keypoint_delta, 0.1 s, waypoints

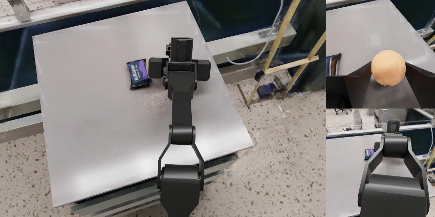R 47 729 494, 3 71 70, 100 1 -5, 52. Camera 764, -1 91 42, 100 1 0

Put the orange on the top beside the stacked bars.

R500507500505499499495499500
